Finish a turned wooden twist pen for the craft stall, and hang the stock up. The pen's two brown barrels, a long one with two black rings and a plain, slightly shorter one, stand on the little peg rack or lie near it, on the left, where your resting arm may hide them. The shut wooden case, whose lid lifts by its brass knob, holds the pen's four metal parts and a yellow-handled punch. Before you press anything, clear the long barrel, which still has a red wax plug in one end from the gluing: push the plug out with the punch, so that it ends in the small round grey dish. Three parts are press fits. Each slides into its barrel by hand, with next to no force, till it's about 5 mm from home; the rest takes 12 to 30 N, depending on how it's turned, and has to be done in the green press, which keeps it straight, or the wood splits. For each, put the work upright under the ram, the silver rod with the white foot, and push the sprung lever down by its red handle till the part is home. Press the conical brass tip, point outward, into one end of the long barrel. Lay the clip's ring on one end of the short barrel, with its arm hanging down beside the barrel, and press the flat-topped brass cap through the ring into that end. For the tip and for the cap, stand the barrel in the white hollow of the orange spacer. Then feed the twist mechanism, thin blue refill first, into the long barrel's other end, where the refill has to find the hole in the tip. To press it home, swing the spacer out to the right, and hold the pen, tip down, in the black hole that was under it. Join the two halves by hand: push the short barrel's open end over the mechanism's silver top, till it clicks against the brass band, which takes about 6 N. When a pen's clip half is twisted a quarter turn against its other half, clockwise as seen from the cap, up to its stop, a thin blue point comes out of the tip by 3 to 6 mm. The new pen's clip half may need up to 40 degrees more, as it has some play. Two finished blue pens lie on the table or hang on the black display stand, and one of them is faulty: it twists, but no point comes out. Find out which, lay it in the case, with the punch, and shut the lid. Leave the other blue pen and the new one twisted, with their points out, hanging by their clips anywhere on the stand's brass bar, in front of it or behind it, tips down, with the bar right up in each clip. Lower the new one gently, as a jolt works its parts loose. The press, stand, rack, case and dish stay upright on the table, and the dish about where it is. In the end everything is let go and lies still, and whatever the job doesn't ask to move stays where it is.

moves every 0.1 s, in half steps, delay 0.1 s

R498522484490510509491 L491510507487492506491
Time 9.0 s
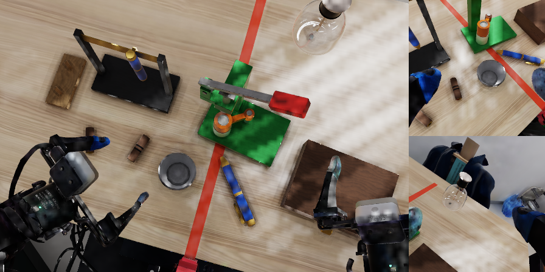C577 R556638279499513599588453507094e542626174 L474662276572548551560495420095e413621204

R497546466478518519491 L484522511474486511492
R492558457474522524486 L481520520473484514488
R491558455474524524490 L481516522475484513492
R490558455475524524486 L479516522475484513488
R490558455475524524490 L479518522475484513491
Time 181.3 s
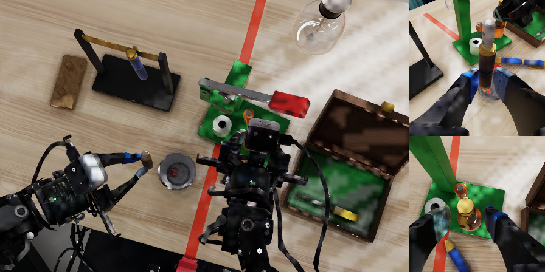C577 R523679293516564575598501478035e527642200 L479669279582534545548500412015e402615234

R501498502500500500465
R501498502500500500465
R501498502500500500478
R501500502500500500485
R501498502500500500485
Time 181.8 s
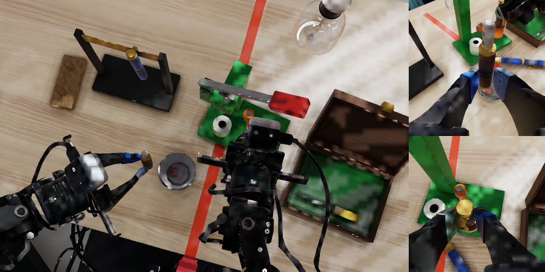C577 R523678293516564575598501478016e527642200 L479669279582534545548500412015e402615234

R500500500500500500485
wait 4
R500488500 L503496503510510507490
R500478500 L508492508519520515490
R501480502 L512486513524524518490
R502488501 L514484515526526518490
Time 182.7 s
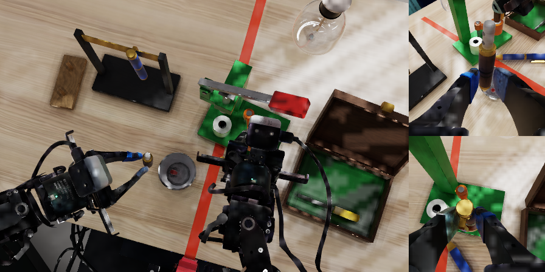C577 R522676293516564575598502478016e527641199 L480668280583537541539513409015e402614236

R496494470 L512486513523524516490
R490492441 L510488514521522515490
R483500432 L509490510516516512490
R480496443505486495490 L509490510518518514490
R479486454511474487490 L513488509523524516490
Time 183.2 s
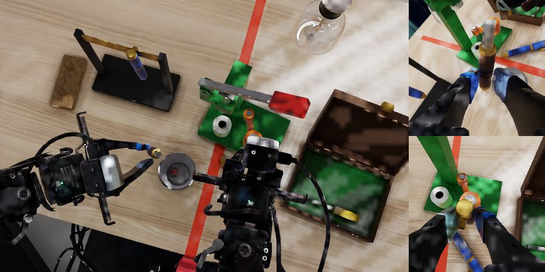C577 R521674285516563576598501479016e528640192 L483666281585542533521532407015e402613239

R480484464512466482490 L512486513526526518490
R481484476514466482490 L513484515526524518490
R483484484515466481490e530482475 L513484517526524518490
R481484485514466484490 L514484515526524518490
R483484484512468484490 L513484517526524518490
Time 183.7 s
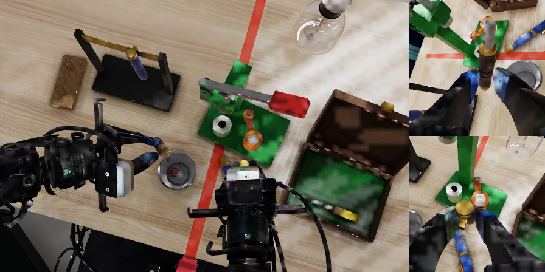C577 R515669279499550587599486508016e537635184 L486664284583550523491553416015e403613244

R486482487514468482490 L514484515526526518490
R484482486515466481490 L515484517525526516490
R484482486515466481490 L517482516525524516490
R481484485514466482490 L517482516527524515490
R481484485514466484490 L518482514527524515490
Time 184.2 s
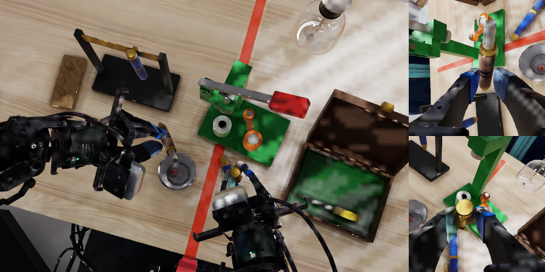C577 R512665277484540590591470530016e545631182 L488662286579559517466565432015e404614248

R482482486514466484490 L518482514525524516490
R484482488514466482490 L518482514525526516490
R483480490515466481490 L513484511517516508490
R482480488518468483490 L510488506507504502490
R484480488516468483490 L504496501e499486513
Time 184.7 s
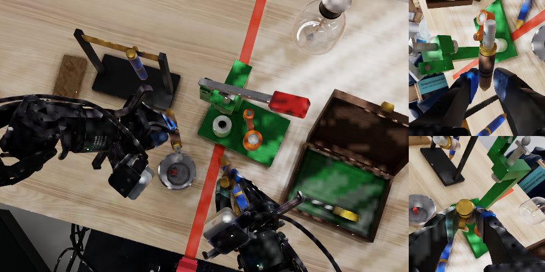C577 R507660273462531587571451550016e554626184 L490659288574566515448570452015e407614252

R484482488514466482490 Le498484515
R485480490515466481490 L499496504
R482478488518466483490 L498494509
R484480488516466483490 L499498504
R484480488516466483490
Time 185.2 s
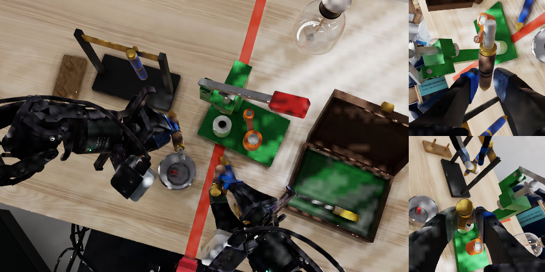C577 R503656271444528578549436559016e560622187 L491659288574566515447570452015e407613254

R485480490516468483490
R485480490516468483490 Le498486509
R485480490518468483490 Le499484511
R485478490518468483490
R485478490516466483490 L499498504
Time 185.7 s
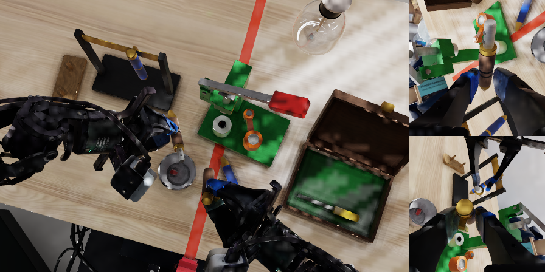C577 R499652267428528563522422559016e564619191 L491660288574566514447570452015e406611255

R485478490515466481490
R485480492517468481490
R485478490518468483490
R485480492516468483490
R484480494516468483490
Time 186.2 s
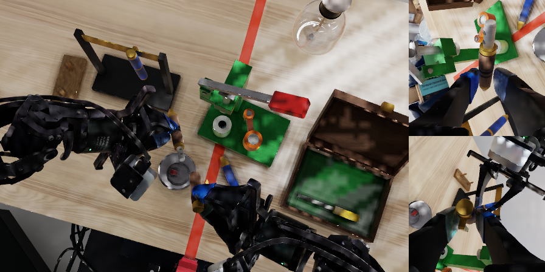C577 R495647264416534542490413549016e567618197 L491659288574566515447570452015e406611256

R487490506512480490490 Le500488508
R491496513508490498490 Le498488509
R494504514
R496506514
R494506514499498498490
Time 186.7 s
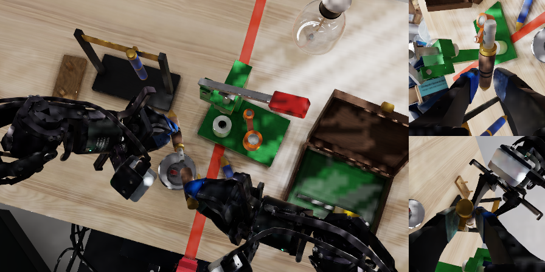C577 R493646266414536536481411543016e567620202 L491659288574566514447570452015e406610256

R494508514
R496504509
hold
hold
hold
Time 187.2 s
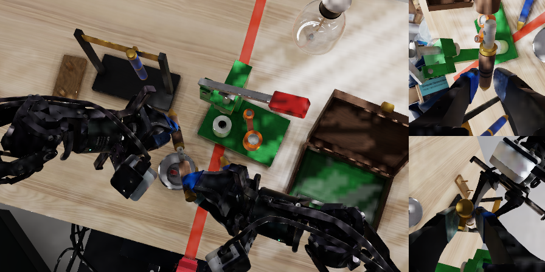C577 R493647268414536535480412543016e566621204 L491659288574566515447570452015e406609256

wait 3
R497504503504498501490
R495508505505496503490
R497504505
R499500504
hold
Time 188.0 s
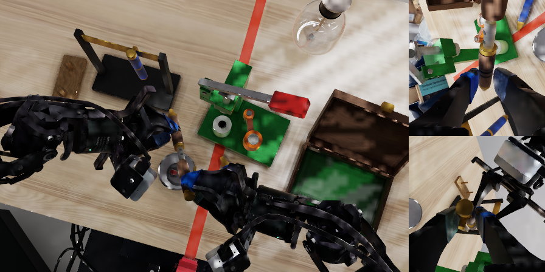C577 R492649268413535534480411541016e566622205 L491659288574566515447570452015e406609256

hold
hold
R497502505
R497504511
R497504511
R497504511
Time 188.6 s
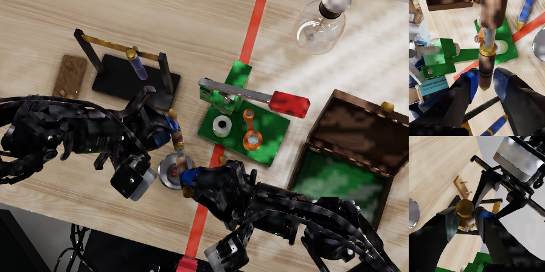C577 R492649269413535534480411541016e565623206 L491659288574566515447570452015e406609256

R497506513
R497506513
R500506515 L505498495
R498506515 L506496492
R500506515 L506496492
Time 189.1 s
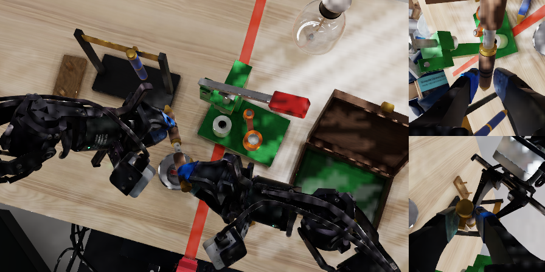C577 R491650271412534533480411541016e564625208 L489660290572567517447570452015e406609256

R501506518 L509494489496504495490
R500508521 L509494489496504495490
R498506515
R498506515
R499508517 L505498495
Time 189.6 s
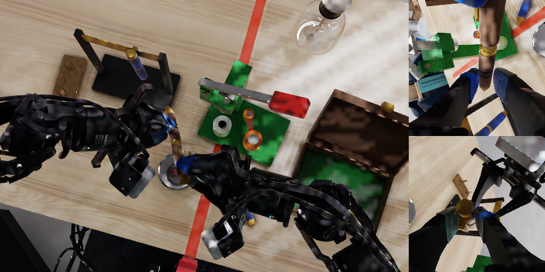C577 R490652274412535533480411541016e562626210 L490660289573567516447570452015e406609256

R499508517 L507496494
R499506517 L505496495
R499508517 L505496495
R499508517 L508496492
R500500500500500500490 L509494489496504495490
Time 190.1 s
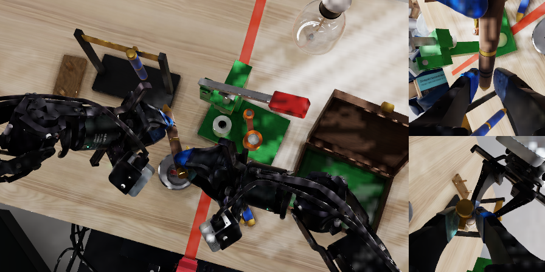C577 R489653276412534532481411541016e561627213 L489660290571568518446569452015e406609256

R500500500 L513492486496504495490
L513492488496504495490
L511494489496504495490
L511494489496504495490
R499500504497508511490 L507496494501496483490
R500500506496512522490 L503500497505488474490
